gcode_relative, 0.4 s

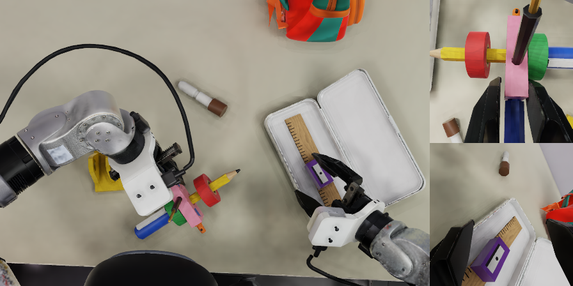R 265 -166 64, 63 71 -32, 65 -25 72, 60. L 238 28 77, -26 -49 -83, -52 80 -30, 17. Camera 60 -42 913, 28 2 -96, 6 -100 0

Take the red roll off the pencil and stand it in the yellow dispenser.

T1 G91 G1 X-22.7 Y46.3 Z9.0 A-15.8 B-15.0 C23.5 S61.6
T2 G91 G1 X-0.4 Y0.4 Z-0.3 A0.0 B0.1 C0.3 S0.0
